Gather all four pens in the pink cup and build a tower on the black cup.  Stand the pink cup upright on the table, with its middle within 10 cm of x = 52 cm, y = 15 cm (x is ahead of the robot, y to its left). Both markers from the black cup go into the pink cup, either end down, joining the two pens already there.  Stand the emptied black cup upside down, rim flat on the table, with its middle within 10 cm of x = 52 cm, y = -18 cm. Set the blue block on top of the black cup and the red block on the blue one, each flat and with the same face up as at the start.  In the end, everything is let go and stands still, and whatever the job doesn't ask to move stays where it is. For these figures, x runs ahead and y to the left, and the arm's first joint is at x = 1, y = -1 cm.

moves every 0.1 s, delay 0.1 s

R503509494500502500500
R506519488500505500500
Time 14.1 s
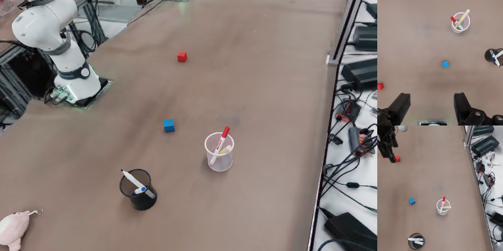C548 R468569418499600501460500409065e364515471

R513538475500510499490
R518554465500514499490
R521566458501517499484
R522571456501519499493
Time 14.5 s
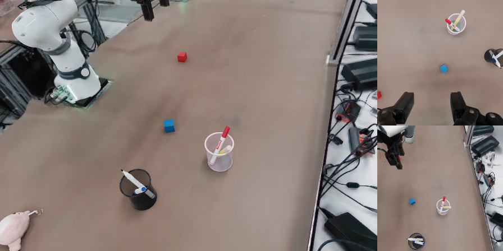C548 R472582409500600500450500413055e369516468

R523571456501519499486
R524569457502519498492
R525568459502520498486
R526567459502520497493
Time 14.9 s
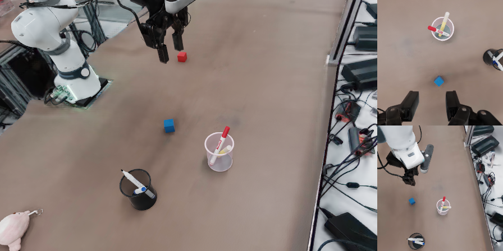C548 R478604396500600500435500424041e379518462

R526566458502520497488
R527566457502520497494
R528565456502520498494
R530563454502520498500
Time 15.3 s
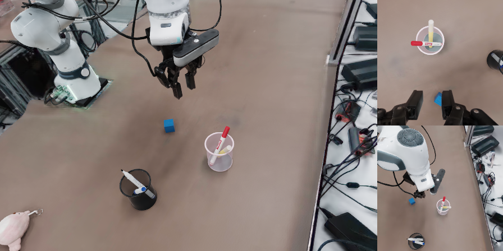C548 R484626384501600501422501437028e391524454

R531558456501518498500
R530553458501517498500
R526541466501513498500
R523530472501511497500
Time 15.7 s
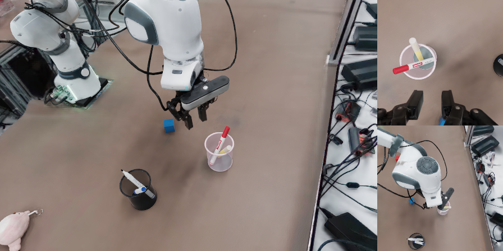C548 R489644373501600502413502451028e402532446

R518514481501507497500
R514503488500505497500
R510495493500503498500
R509493496500503498500
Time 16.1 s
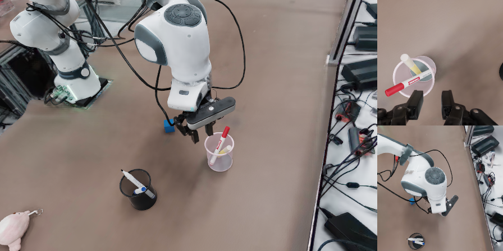C548 R492649369502600502411502455028e406537443

R507494497500502498500
R506495498
R505497499
R503498499
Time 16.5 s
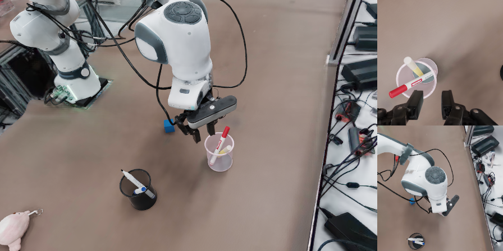C548 R493648368503600501410504456028e406537442

hold
hold
hold
hold
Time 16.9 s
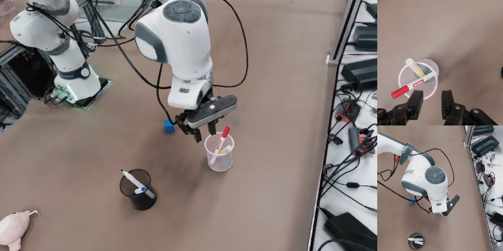C548 R494647368504600502410504456028e406537442

hold
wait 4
R500509500501503500500
R500518499501506500500
R500528498500508500500
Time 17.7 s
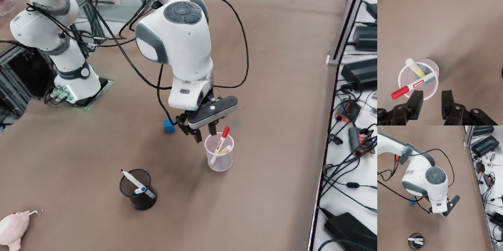C548 R494649368504600502409504458028e407538442

R501534496500508500500
R503536496499505500500
R503535496499503499500
R502529497
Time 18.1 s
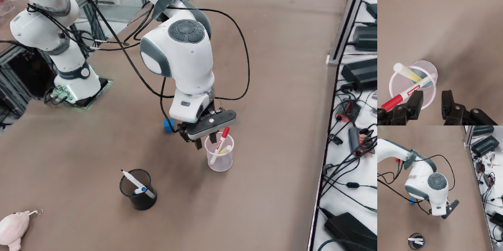C548 R494659368503600503407503464028e410541440

R500524499
R500514500
R499507500
hold
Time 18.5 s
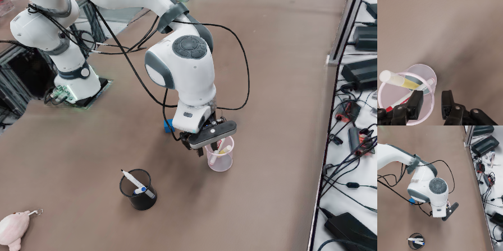C548 R494665367503600503407503465028e412544439

hold
hold
hold
R499499502499500499472
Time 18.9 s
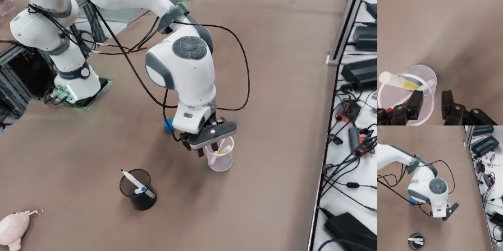C548 R494665367503600502407504465028e412544439

R497500503500500500472
R497499504500500500473
R497498504500500500485
R498497503
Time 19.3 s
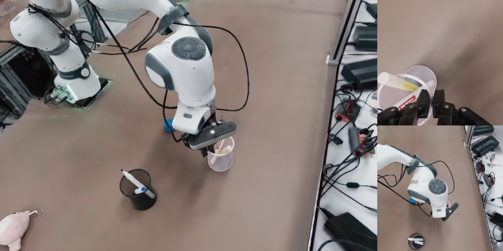C548 R494666367503600502406504465004e412544439

R499497503
R499488503
R500479503
R498477515
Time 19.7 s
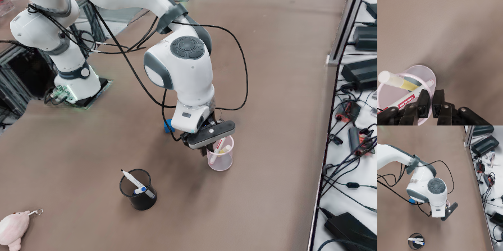C548 R494664367504600501407504465004e411542440

R495479529
R491486548
R488492560
R487495565
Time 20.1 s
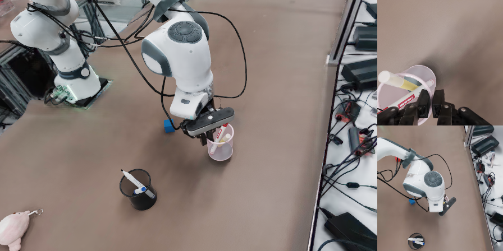C548 R494659378505600503406505465004e408537445

R486497566
R484497565
R484496562
R484495561497499501497
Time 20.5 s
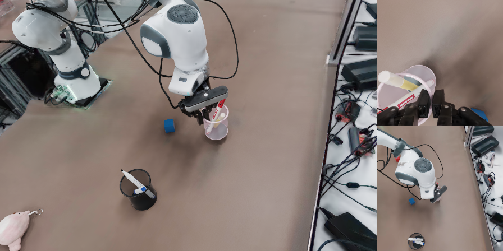C548 R492660400504600504406506466004e403530454

R486495560497499501497
R487494559497499501497
R488494559497499501497
R489494558497499501497
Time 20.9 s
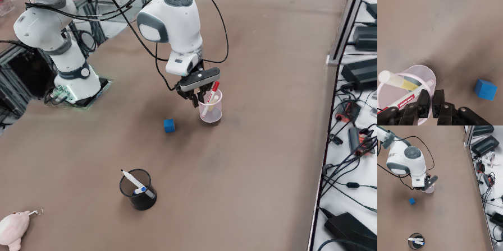C548 R488660420504600504406505465004e396525461

R489494558497499500497
R490494557497499500497
R490494557497499500497
R492494554497499500497
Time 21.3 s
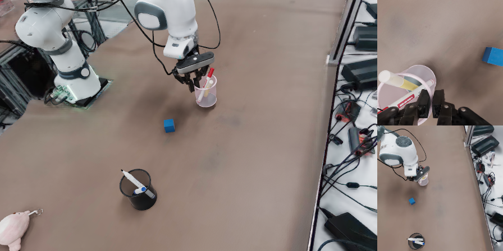C548 R485660440503600504406504465004e391521466

R493495551497499500497
R496500536497499499497
R499505522497499499497
R501508506497499499497
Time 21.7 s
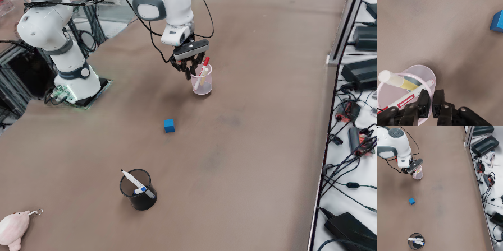C548 R482661456503600504406505465004e387520469

R503510496497499500497
R505509493497500500497
R508510492497500500497
R509508492497499500497
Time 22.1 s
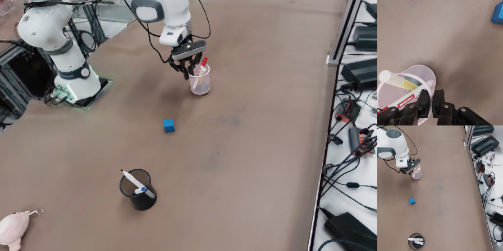C548 R480663457504600504406505465004e387520470

R510507492497499500497
R510505492
R510504492
R510503492
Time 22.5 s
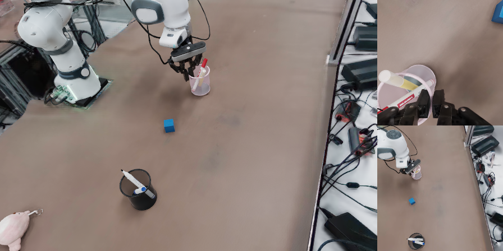C548 R480664457504600504406505465004e388520470

R510503493
R509502493
R509502495
R508501496
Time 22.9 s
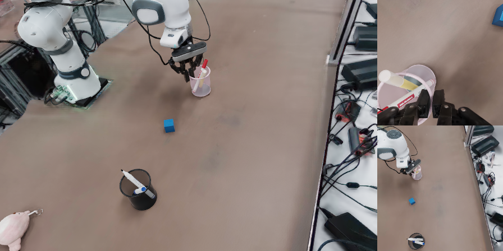C548 R481665456504600502407504464004e389520470

R505500497
R502500498
hold
R498498500
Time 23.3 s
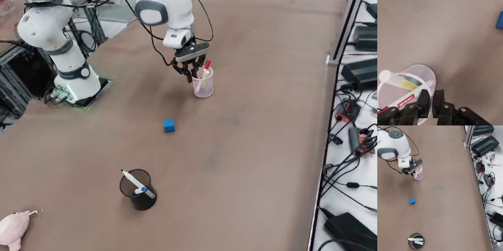C548 R483665455504600501407504464004e391521470

R497498500
R497498501
R497498501
R497498501
R497498501
R498498501
R498498501
R499498501
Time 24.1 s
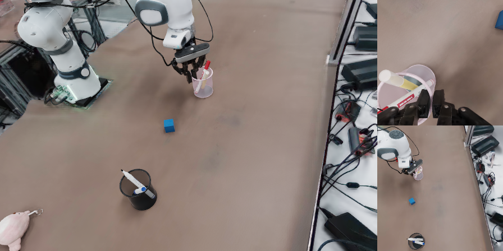C548 R483665455503600501407504465004e391521469

R499498501
R499497501
R499498501
R499498501
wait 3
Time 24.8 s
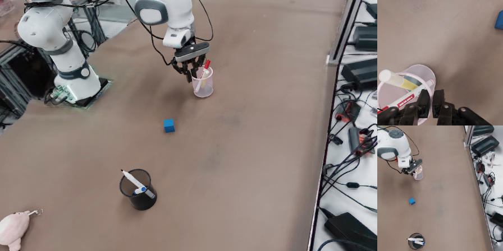C548 R483665455504600501407504464004e390521470

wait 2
R499502500500500500519
R500502499500500500519
R500502499500500500519
R500502499500500500510
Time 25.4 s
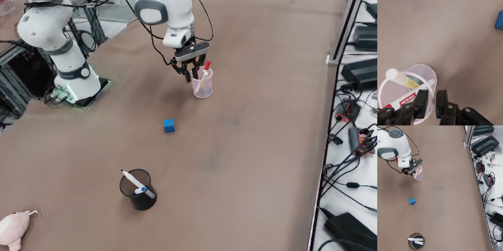C548 R483665455504600501407504464022e390521470

R499491500
R499480500
R498464499
R498451497
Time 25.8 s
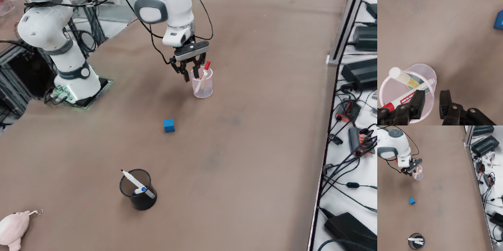C548 R482662456503600502407504464022e387520470

R492454476500497500500
R485463455500495500500
R478477433500491500500
R473488419500489501500
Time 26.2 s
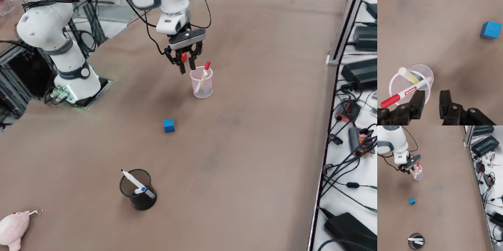C548 R479648446504600502408504461022e378517469

R470494415500488501500
R470496416499487501500
R472495418499487501505
R474492418499487501505
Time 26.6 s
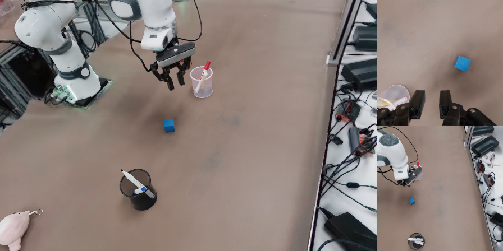C548 R468647420503600501413503452022e375517466

R475491417500487501506
R476492415500486501500
R477495413500486502500
R479498412500487502500
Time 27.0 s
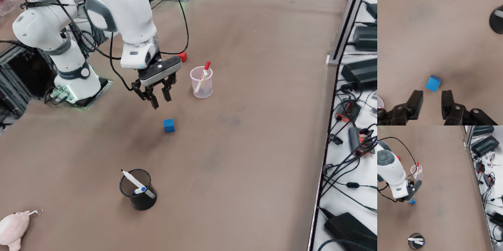C548 R458642396503600501419503441028e374517462

R481501411500487502500
R483502410500487502500
R484502410501487501500
R485502410502487501500
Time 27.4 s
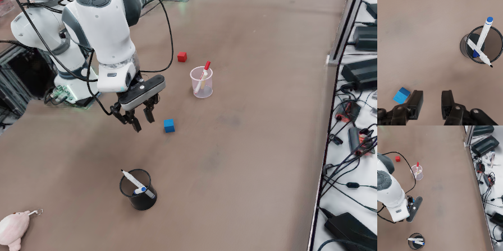C548 R448640371501600499427500432028e378519455

R487502415502488501500
R490503420502489500500
R496504435501491500500
R501506448501492500500
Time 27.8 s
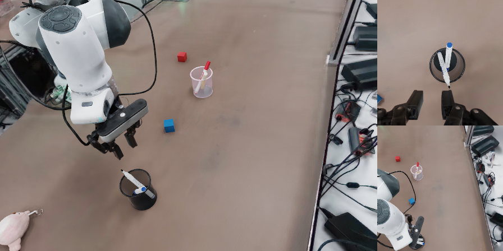C548 R439638349499600499434499425028e384523447

R507507467501495499500
R512507481502496499500
R514506489502497498500
R514506493502498498500
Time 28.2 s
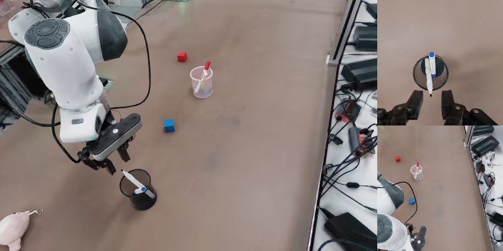C548 R438638342498600499436498423028e387526443

R513506494502498498500
R513506494502498498500
R510506494
R507505494
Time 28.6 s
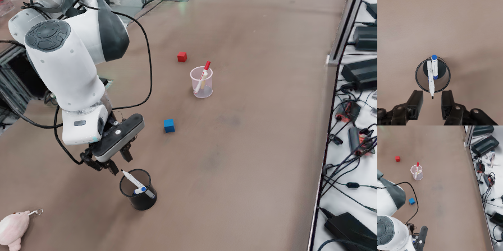C548 R440639341500600500437500422028e389527442

R503503496
R501501499
hold
R500497502
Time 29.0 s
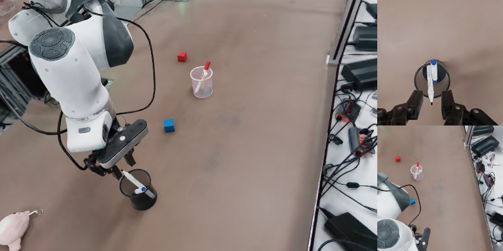C548 R441641340499600501438500422028e391529440

R499497503
R499498503
R499498503
R499498503
R499498503
R499498503
R499499503
R499499503
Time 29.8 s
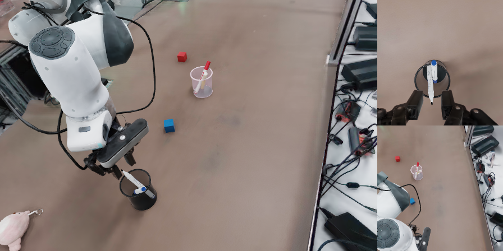C548 R441640340499600501438500422028e391529440

R499500502
R499501502
R499502502
R499502502
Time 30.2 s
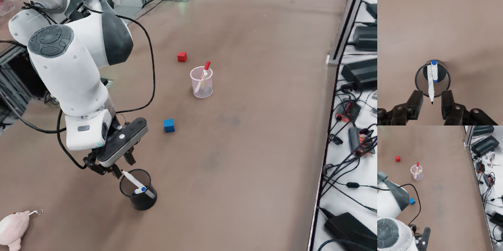C548 R441640340499600501438500422028e390529440

hold
hold
hold
hold
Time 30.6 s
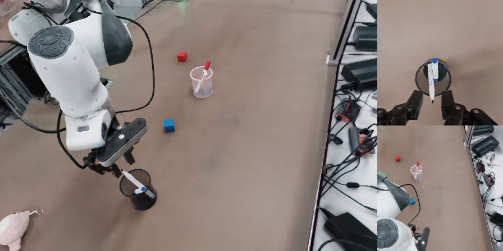C548 R441640341500600501438500422028e391529440

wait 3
R506506494
R512512490
R518519485
R521525479
R522529475499501501500
R522530471
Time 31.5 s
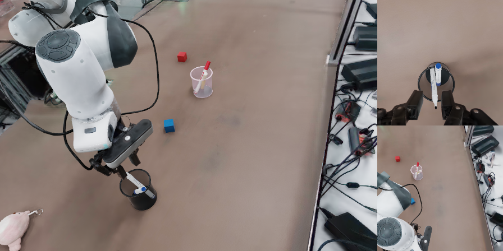C548 R445644340501600501438501422028e393531439

R517530474
R512529478
R508528483
R505526486
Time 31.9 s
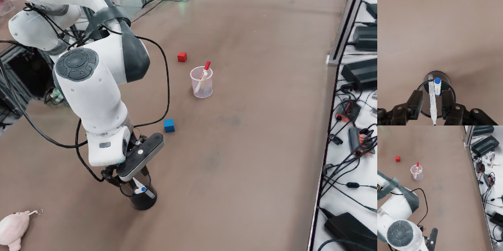C548 R448651337500600500438500422028e397535435

R504525488
R503524490
R503519490
R503514491
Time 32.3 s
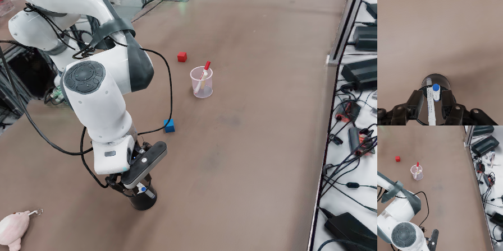C548 R449656336499600500437499422028e399537434

R503509491
R503507492
R503506492
R503506492
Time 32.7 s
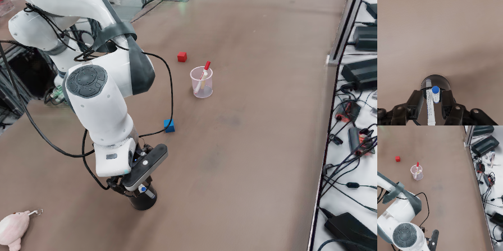C548 R449658336500600500437500422028e399538433

R502504492500500500472
R502503494500500500472
R502501497500500500472
R501499500501500500484
